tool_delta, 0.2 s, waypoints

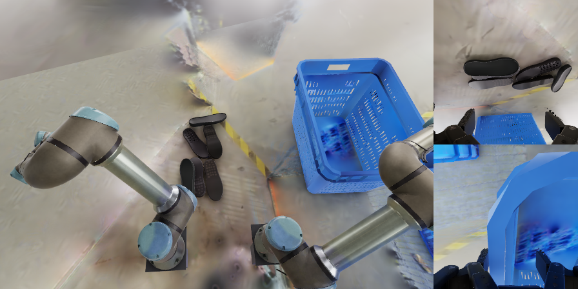R 1017 993 568, -1 93 38, -100 0 -2, 62. L -521 1040 586, 70 69 19, -14 -12 98, 87. Camera 1458, -1 85 52, 100 1 0

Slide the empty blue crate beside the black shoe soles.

R505510502500501502499 L500500500500500500501
